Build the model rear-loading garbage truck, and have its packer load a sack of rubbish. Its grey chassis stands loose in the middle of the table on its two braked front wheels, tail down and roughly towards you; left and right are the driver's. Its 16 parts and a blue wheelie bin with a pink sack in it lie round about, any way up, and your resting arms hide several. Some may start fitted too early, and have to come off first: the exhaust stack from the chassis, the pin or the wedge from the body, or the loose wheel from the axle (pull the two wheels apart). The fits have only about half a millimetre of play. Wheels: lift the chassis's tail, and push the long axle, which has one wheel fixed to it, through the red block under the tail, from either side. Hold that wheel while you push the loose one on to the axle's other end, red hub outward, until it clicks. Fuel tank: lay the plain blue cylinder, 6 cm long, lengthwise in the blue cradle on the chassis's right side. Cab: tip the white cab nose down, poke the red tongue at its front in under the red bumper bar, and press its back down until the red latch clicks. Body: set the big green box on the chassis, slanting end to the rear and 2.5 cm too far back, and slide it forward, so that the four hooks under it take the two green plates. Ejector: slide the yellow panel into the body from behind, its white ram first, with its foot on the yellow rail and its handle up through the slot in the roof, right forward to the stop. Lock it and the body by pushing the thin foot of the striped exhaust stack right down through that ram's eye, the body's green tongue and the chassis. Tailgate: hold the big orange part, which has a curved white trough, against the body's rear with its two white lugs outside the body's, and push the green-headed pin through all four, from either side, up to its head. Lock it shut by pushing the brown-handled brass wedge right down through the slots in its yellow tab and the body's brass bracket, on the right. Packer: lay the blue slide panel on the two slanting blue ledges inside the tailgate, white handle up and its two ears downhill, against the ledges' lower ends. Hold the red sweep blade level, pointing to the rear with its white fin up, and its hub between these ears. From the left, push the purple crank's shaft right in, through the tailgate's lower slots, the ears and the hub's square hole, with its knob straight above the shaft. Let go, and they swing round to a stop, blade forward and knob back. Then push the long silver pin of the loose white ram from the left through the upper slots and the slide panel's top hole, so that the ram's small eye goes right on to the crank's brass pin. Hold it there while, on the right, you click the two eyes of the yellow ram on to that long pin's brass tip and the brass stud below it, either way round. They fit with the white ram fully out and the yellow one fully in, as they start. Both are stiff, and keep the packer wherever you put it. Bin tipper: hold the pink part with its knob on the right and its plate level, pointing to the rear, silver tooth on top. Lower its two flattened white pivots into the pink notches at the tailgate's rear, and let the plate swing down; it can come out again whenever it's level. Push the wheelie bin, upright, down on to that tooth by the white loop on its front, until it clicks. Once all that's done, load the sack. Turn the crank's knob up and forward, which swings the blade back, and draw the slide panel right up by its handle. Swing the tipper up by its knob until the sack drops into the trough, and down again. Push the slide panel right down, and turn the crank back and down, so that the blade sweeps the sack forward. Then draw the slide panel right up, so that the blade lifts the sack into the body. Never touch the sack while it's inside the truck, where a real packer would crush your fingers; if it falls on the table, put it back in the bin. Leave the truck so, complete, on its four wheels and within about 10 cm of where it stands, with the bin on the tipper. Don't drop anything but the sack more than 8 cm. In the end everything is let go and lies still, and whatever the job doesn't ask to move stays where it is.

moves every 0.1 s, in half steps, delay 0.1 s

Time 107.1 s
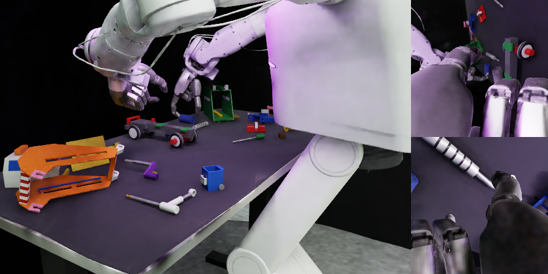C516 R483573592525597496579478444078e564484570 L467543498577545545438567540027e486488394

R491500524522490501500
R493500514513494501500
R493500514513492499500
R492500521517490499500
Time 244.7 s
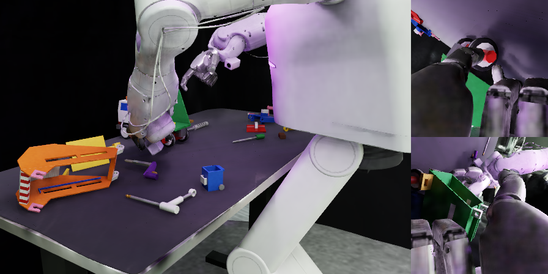C516 R494543562503553415576444467091e590483584 L465580526537571561415499553021e480495428

L502506505
L502506504
L502504504
L502504504
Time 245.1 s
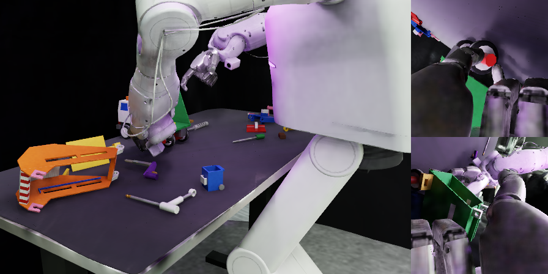C516 R494543562503553415576444467091e590483584 L466582526537571561415499553021e481495429

L502504505
L502506505
L502506505
L503504503
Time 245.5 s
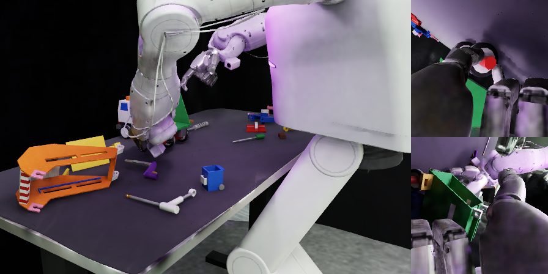C516 R494543562503553415576444467092e590483584 L466583527537571561415499552021e481496430

hold
hold
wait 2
L500500500499500498478
L500500500499500498478
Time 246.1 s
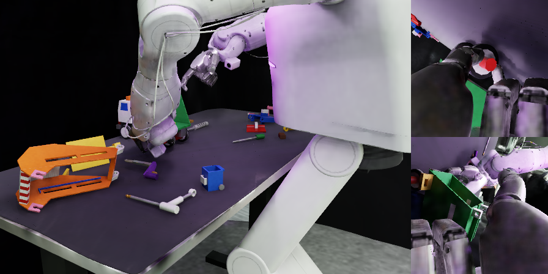C516 R494543562503553415576444467092e590483584 L466583527537571561415500552015e481496430

L500500500500500500487
L500500500500500500487
L500500500500500500487
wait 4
L504500498
L509500496
L510500493
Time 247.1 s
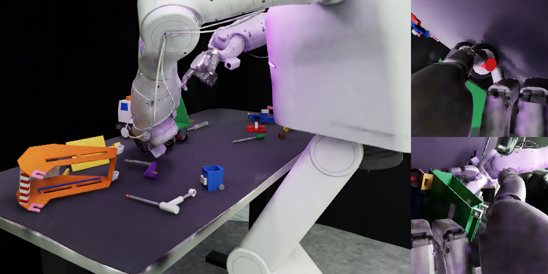C516 R494543562503553415576444467092e590483584 L467583527536570561414500552015e481496430

L508500494
L507500497
L507500497
L507500495
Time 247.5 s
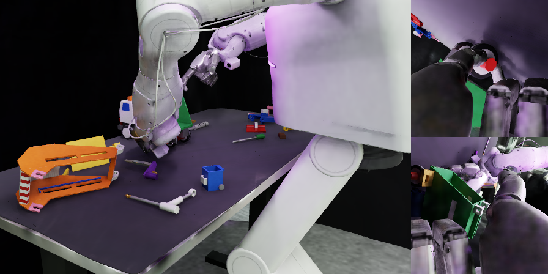C516 R494543562503553415576444467092e590483584 L468583526537570561414500552015e481496429

L507500495
L507500497
L509500496
L509500496
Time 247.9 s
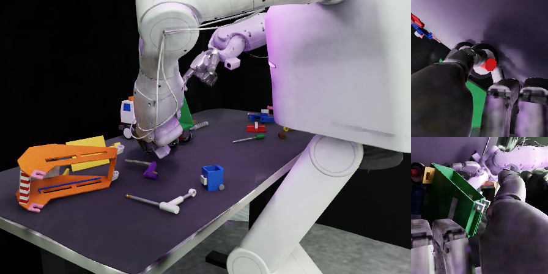C516 R494543562503553415576444467092e590483584 L470583525536570561414500552015e481496428

L505500498
L505500498
L507500497
L507500497
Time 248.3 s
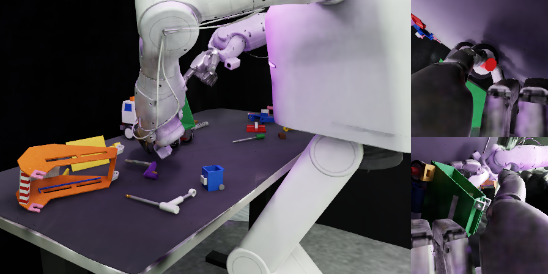C516 R494543562503553415576444467092e590483584 L471583525536570561414500552015e480495428

L507500497
L505500498
L504500498
hold
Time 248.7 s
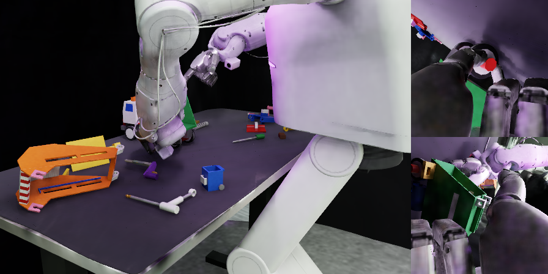C516 R494543562503553415576444467092e590483584 L471583524537570561414500552015e480495427

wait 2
L502500499500500500516
L502500499500500500516
L502500499500500500513
hold
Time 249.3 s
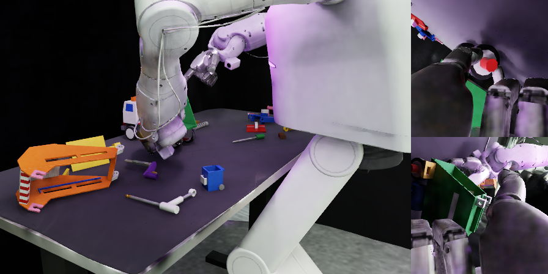C516 R494543562503553415576444467092e590483584 L472583524537570561415500552026e480495427

hold
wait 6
L493488490
L487476480
L475468469493504505500
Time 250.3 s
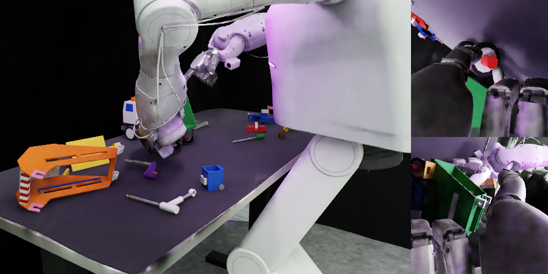C516 R494543562503553415576444467092e590483584 L471580522537570561414500552026e480492425

L469464465486508508500
L467474475481512513500
L473488484478514514500
L483494492485510511500
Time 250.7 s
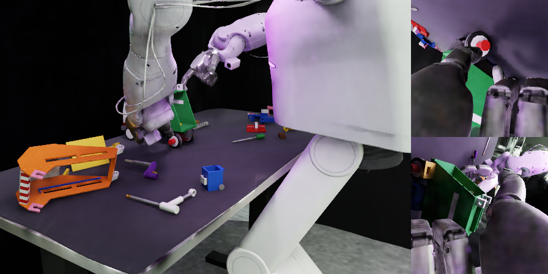C516 R494543562503553415576444467092e590483584 L465576516535581547419500559026e478484422

L483496492485510511500
L479498487478514514500
L484494494485510511500
L484494494484510509500
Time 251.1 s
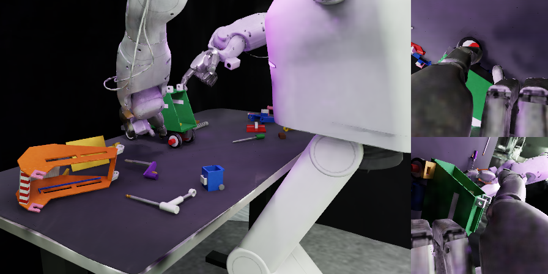C516 R494543562503553415576444467092e590483584 L461575514531588535424501565026e477478425

L480496489477514512500
L482494495483510512500
L484496494483510512500
L479496487478514514500
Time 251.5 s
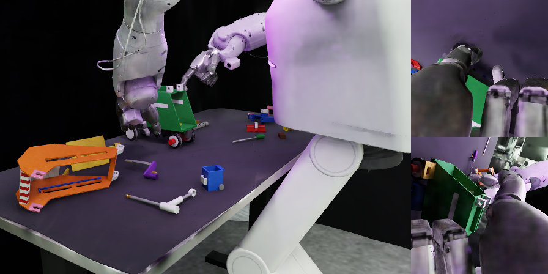C516 R494543562503553415576444467092e590483584 L458574513526594521429504570026e477474428

L484494494485510511500
L484496494484510509500
L479496487477514512500
L484494494485510511500
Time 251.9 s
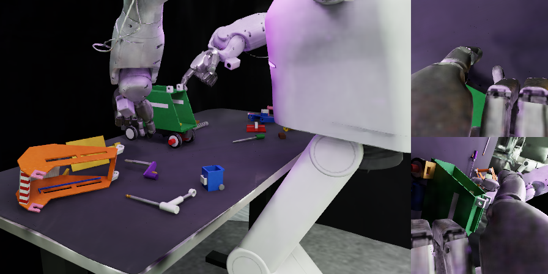C516 R494543562503553415576444467092e590483584 L453573510518598503435509576026e478469433

L486496493485510511500
L479496487478514514500
L484494494484512509500
L487496495484510509500
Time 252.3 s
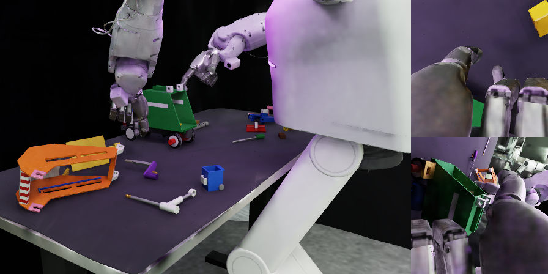C516 R494543562503553415576444467092e590483584 L450572508510599491441513579026e479466438

L483498490481512513500
L484496494483510512500
L486496493484510509500
L486496493484510509500
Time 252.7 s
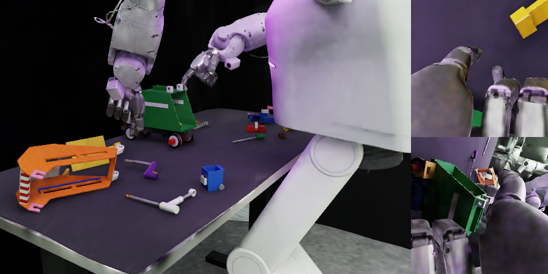C516 R494543562503553415576444467092e590483584 L446572506500597477446519582026e480464442

L486496493486508508500
L489498494488508507500
L491498495490508507500
L491498495490506507500
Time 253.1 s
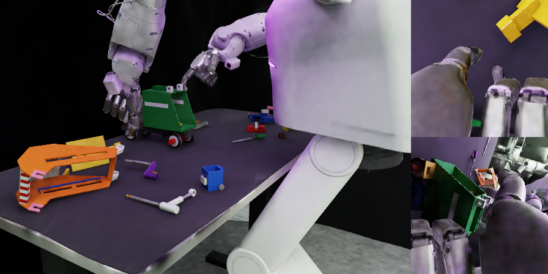C516 R494543562503553415576444467092e590483584 L444571505493595469449524583026e482463446

L491498495490506507500
L492498497492506506500
L492498497493504503500
L494498496493504503500
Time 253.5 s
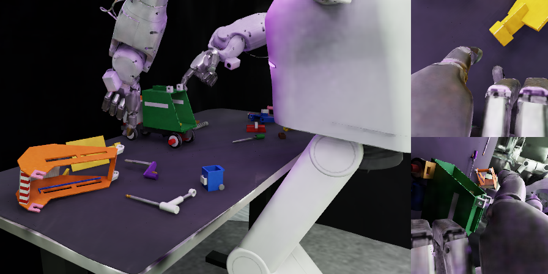C516 R494543562503553415576444467092e590483584 L442570504488592463451527583026e482463449

L497500497493504503500
L497500497495504504500
L494498496495504504500
L494498496493504503500
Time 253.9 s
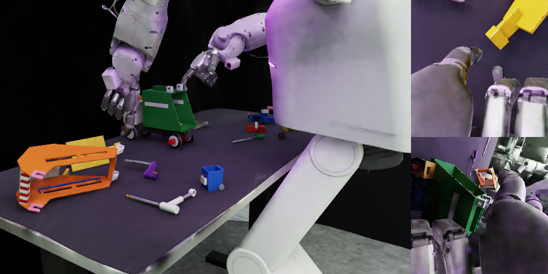C516 R494543562503553415576444467092e590483584 L441570503484590460453529583026e483462451

L495498498493504503500
L495500498493504505500
L494500496493504505500
L494498496493504503500
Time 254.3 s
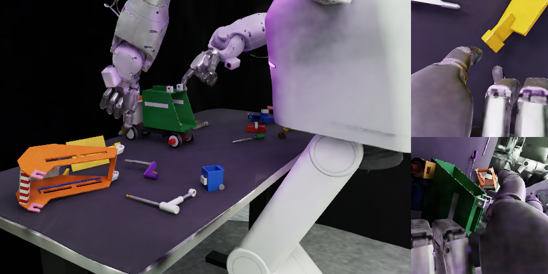C516 R494543562503553415576444467092e590483584 L439570503480588456454532583026e484462452

L494498496493504503500
L497500497495504502500
hold
hold
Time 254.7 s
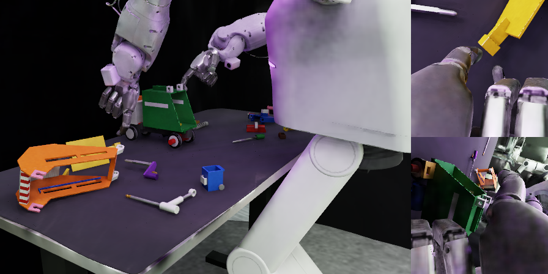C516 R494543562503553415576444467092e590483584 L438570502478586453456534583026e485462454

hold
hold
L499504498500500500519
L499506498500500500519
L499506498500500500510
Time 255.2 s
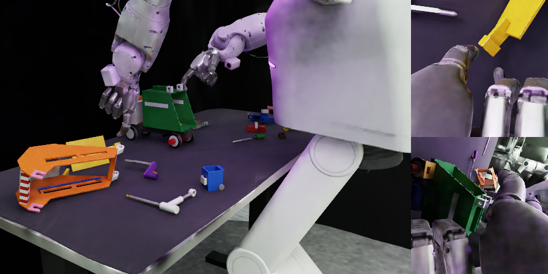C516 R494543562503553415576444467092e590483584 L438570502478585453456534583043e484463454

L499506498
L499506498
L498506496
L498506496
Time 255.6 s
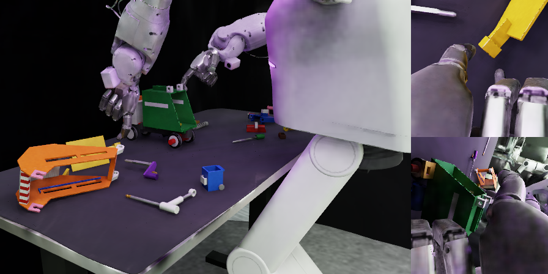C516 R494543562503553415576444467092e590483584 L438572501478585453456534583043e484463454

L498508496
L499508498
L499506498
L497504497
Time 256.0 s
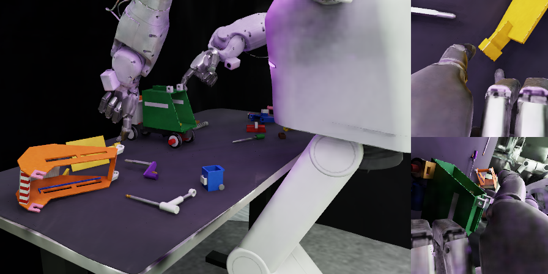C516 R494543562503553415576444467092e590483584 L438573501478585453456534583044e484464454

L497506497
L498508496
L498506496
L498504496
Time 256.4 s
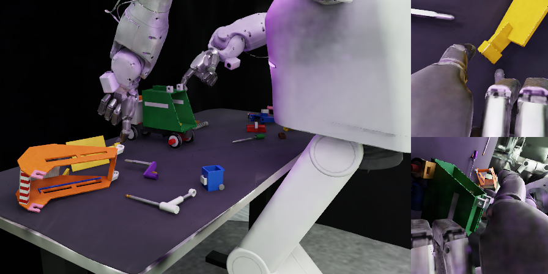C516 R494543562503553415576444467092e590483584 L438574500478585453456534583044e484465454

L499506498
L498506496
L498506496
L498506496
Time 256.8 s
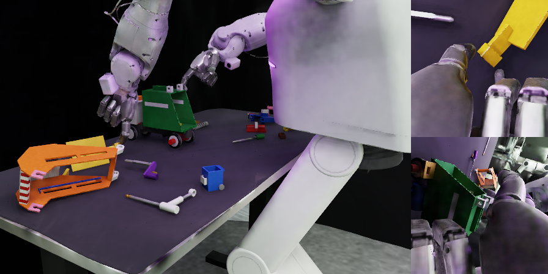C516 R494543562503553415576444467092e590483584 L438575499478585453456534583044e484466454

L498506496
L497506497
L497506497
L498506496
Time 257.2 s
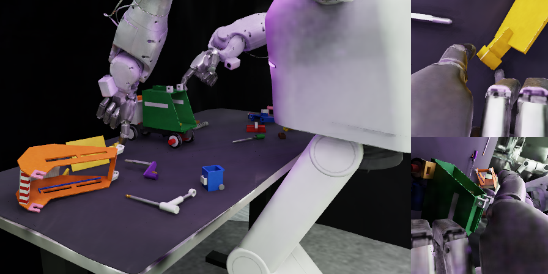C516 R494543562503553415576444467092e590483584 L437577499478585453456534583044e484467453

L499506498
L499506498
L498506496
L498506496
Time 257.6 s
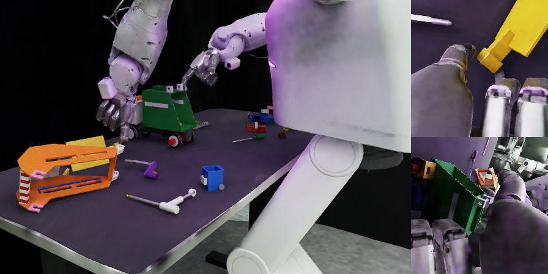C516 R494543562503553415576444467092e590483584 L437578498478585453456534583044e484468453

L499504498
hold
hold
hold
L500500500500500500460
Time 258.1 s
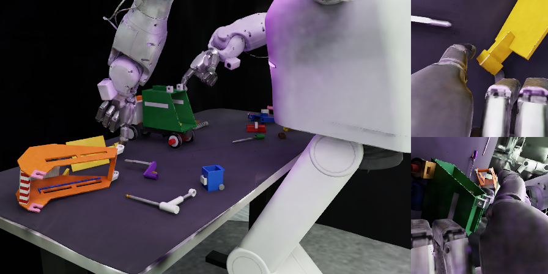C516 R494543562503553415576444467092e590483584 L437578498478585453456534583044e483468453

L500500500500500500460
L500500500500500500479
L500500500500500500479
L500500500500500500479
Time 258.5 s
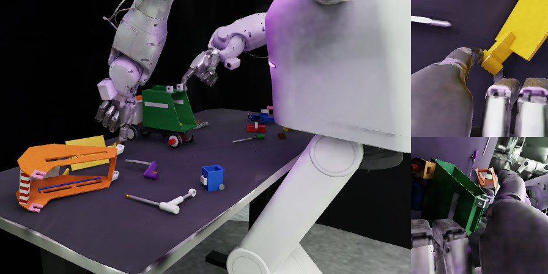C516 R494543562503553415576444467092e590483584 L437578498478585453456534583024e484467453

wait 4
L500478500
L500456500
L505428517
L515412535
L531420536512494493490
